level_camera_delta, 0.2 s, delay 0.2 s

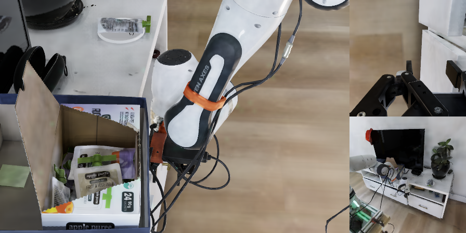R -19 975 981, -7 100 -1, -99 -7 11, 52. Camera 747, 0 63 78, 100 0 0

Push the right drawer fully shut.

R508500503502501504501
